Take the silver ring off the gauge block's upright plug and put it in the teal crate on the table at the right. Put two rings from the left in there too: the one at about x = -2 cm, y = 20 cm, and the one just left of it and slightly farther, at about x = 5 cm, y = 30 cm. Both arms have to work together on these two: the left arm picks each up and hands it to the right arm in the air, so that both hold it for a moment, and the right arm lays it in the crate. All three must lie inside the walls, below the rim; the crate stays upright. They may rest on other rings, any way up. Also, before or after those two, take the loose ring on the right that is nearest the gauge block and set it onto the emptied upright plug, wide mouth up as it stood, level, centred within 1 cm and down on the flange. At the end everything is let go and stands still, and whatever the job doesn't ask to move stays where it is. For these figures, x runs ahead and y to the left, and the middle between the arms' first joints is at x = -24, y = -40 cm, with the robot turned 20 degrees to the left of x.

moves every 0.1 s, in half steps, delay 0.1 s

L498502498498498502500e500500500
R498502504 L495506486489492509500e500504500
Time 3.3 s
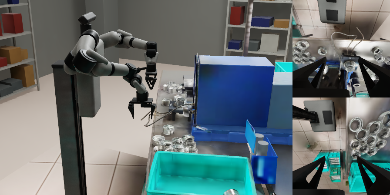C519 R492664646501600498599499488089e432577598 L505653739502600500505500600089e450591804

R498502504 L486510477480484518500e498504500
R498502504 L481512468469474527500e496504500
R498502504 L482508462461466532500e494502503
R498502504 L486510459456458541500e494504503
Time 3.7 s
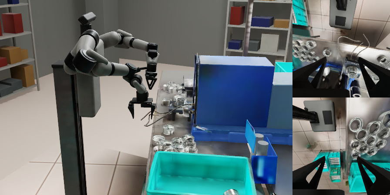C519 R492664646501600498599499488089e432577598 L502653733490598483493516598089e450591805

L498506460452448543500e494504501
L521498466450438543500e492504503
L542496478450428543500e492502503
L562506498452420545500e490504503
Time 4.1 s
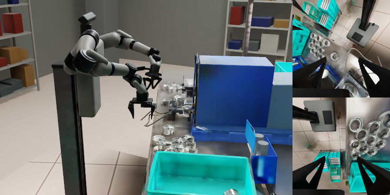C519 R492664646501600498599499488089e432577598 L503652725476579444450539577089e448591805

L581514522456412543500e490504503
L600526552462406542500e490502503
L603546586470402541500e492502501
L603564618478400538500e490502503
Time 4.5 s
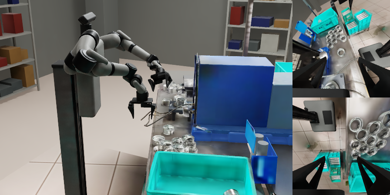C519 R492664646501600498599499488089e432577598 L520654730502553415407533518089e446591806

L589576646485400534500e490500503
L565594668494402535500e490502501
L541600681499406534500e492502501
L517598685503412530500e492502501
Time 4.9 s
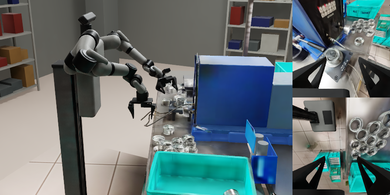C519 R492664646501600498599499488089e432577598 L537668760547550427414509450089e445591806

L492594680507420527500e494502501
L473584666509430527500e494502501
L463568645510440523500e494500501
L460554621510452519500e496500500
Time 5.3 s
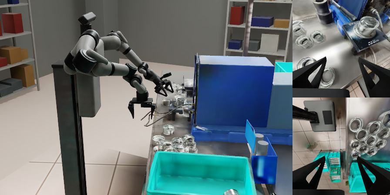C519 R492664646501600498599499488089e432577598 L537684794568563462451499413089e443591806

L461544588508466515500e496502500
L473528553505480510500e498504500
L486514524502490504500e500502500
L495508509
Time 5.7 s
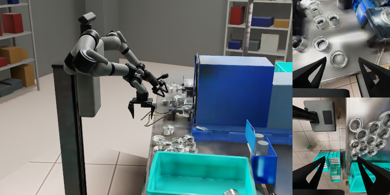C519 R492664646501600498599499488089e432577598 L532690808569569478470500405089e443590806

L494510505
L504502504
L505500506
L502500504
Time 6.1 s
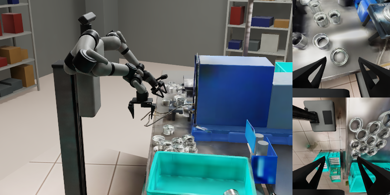C519 R492664646501600498599499488089e432577598 L530692810568571479471500404089e443590806

hold
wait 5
R504502504e504502500
R513506511502498498500e512512503
R528514521504498496500e525524506
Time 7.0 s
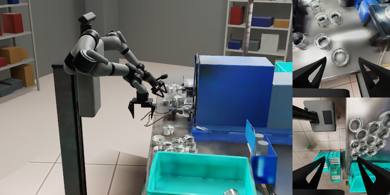C519 R492665646501600498599499488089e433578599 L530691810568570480472500404089e443590806

R544522536507498493500e539536508
R560530552509496491500e552550515
R567532569511496491500e561560522
R573534587515496490500e566568531
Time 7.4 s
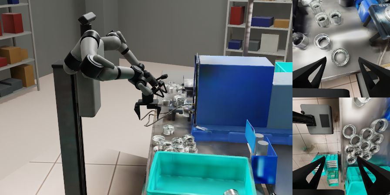C519 R502669653505600502599495490089e441585601 L530691810568570480472500404089e443590806

R579532601517498488500e569574541
R580532614521498488500e568578551
R578528633523500490500e567582564
R575522643525502491500e564582574
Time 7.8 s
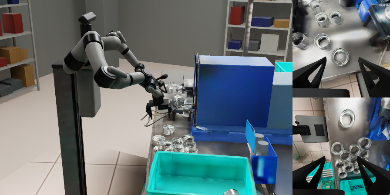C519 R518675671514598513599488489089e454599609 L530691810568570480472500404089e443590806

R568512656529504491500e559580584
R560506659529506493500e552574593
R553500659530508495500e546566600
R545490660530508497500e539558605
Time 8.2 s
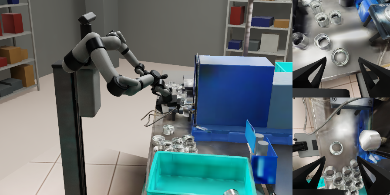C519 R533678699521593530597484483089e465614625 L530692810568570480472500404089e443590806

R536482657530508501500e531548605
R527478650528510503500e525538606
R520474639526510503500e518528601
R511470628525508506500e513520591
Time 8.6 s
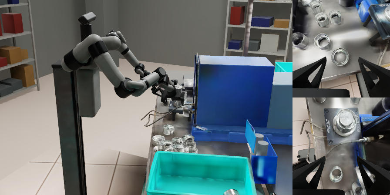C519 R540675728523586546596488473089e471622645 L530692810568570480472500404089e443590806

R505468610521508506500e508512582
R502470594519508506500e505506570
R500474576515506507500e504502558
R500482554511504505500e502502542
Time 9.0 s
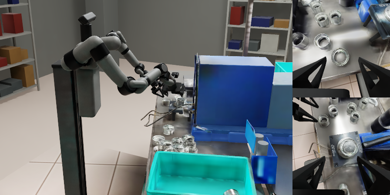C519 R542670748523580556594496467089e473625660 L530692810568570480472500404089e443590806

R499488532506504503500e500502524
R501496512e499502510
hold
hold
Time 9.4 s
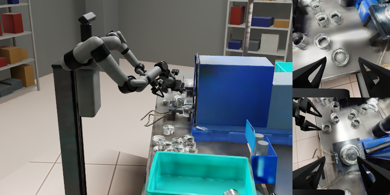C519 R542668754522578559594499466089e473625665 L530692810568570480472500404089e443590806

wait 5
R510506499
R520510500
R526512501
R527506505
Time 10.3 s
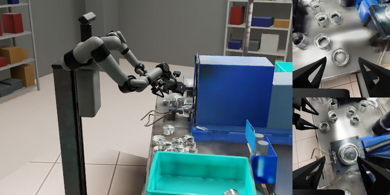C519 R544671752522579557593500464089e474624666 L530692810568570480472500404089e443590806

R525504508
R525506506
R523510506
R523510506
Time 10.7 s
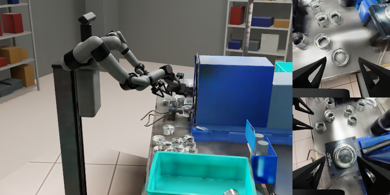C519 R549674753522579557593500464089e475622669 L530692810568570480472500404089e443590806

R519512506
R517514506
R509518507
R501520506
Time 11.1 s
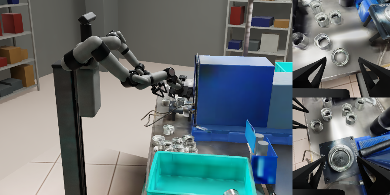C519 R553678753523579557593500464089e476620673 L530692810568570480472500404089e443590806

R499518506
R498520502
R498516502
R498510504
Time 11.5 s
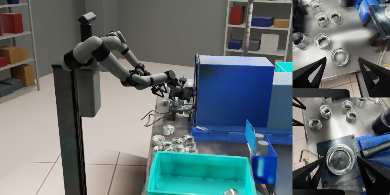C519 R553682753522579557593500464089e476620674 L530692810568570480472500404089e443590806

R500502504502498498461
R500498504502498498461
R502498502500498498475
R502498502500498500483
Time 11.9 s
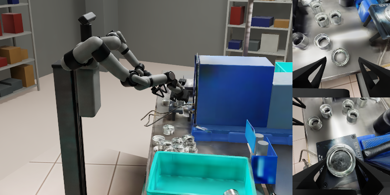C519 R553683753522579558594500465068e475620675 L530692810568570480472500404089e443590806

R502496502500498500483
R500498500500498500483
R500492500
R500486504
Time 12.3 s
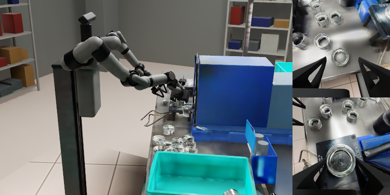C519 R553683754522579558594500465068e475620675 L530692810568570480472500404089e443590806

R503476506
R502468504
R505462506
R505462506
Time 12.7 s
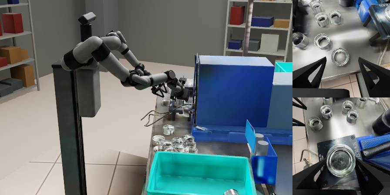C519 R553680753522579558594500465068e476619674 L530692810568570480472500404089e443590806

R502462504
R502460504
R500454498
R495452490
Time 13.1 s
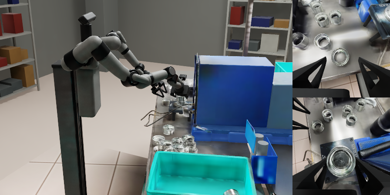C519 R553675753522579558594500465068e476619671 L530692810568570480472500404089e443590806

R478442464
R462438440
R454436422
R457444410
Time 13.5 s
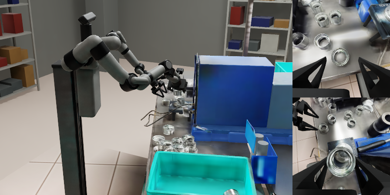C519 R547663746522578559594500466068e475621660 L530692810568570480472500404089e443590806

R453442414
R451440419
R454434420
R453436418
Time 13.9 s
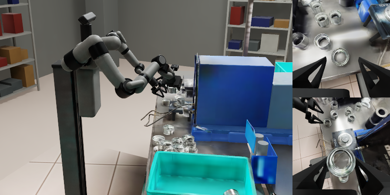C519 R537652729522578558594500465068e471623642 L530692810568570480472500404089e443590806

R461448430
R468458445
R483476472
R493486493
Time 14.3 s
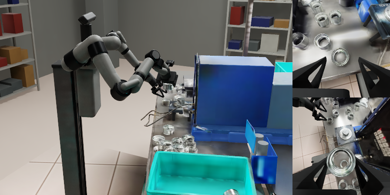C519 R530644716522579557594500465068e467621631 L530692810568570480472500404089e443590806

R498494502
R498494502
R498494502
R498494502
R500494502
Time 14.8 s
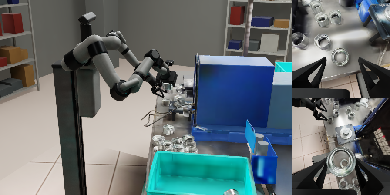C519 R529643716522579558594500465068e466621630 L530692810568570480472500404089e443590806

R500496500
R500496500
hold
hold
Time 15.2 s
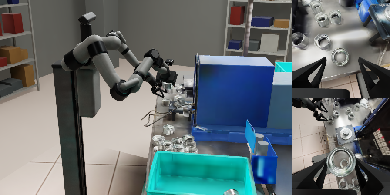C519 R529642716522579558594500465068e466621630 L530692810568570480472500404089e443590806

hold
R511504489500504500490e498504498
R540516460502516500490e491508491
R579536409502534502490e482512478
R610560352501552506490e472514467
R620580295499566508490e464516459
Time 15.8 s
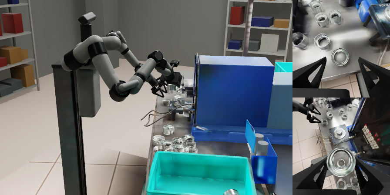C519 R539644706530577557588501452068e465622627 L530692810568570480472500404089e443590806

R611588251501574506490e457518454
R589594211501582506490e451516451
R553598177497588506490e447514449
R516566299497552506490e467508469
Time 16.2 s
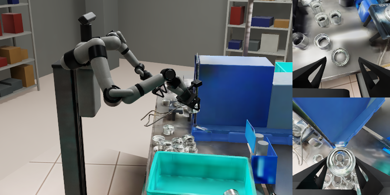C519 R561658654553577536551505414068e457624619 L530692810568570480472500404089e443590806

R491558298496552504490e465506471
R477546259500566498490e461506470
R474540286492554501490e467500473
R442544285489552507490e465496471
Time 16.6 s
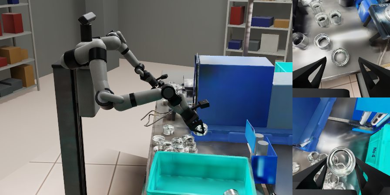C519 R560667607562578510511504401068e450626613 L530692810568570480472500404089e443590806

R436530311500554500490e468502479
R413522264492564499490e463498474
R407518300488552503490e465494473
R446512403494528501490e481498488
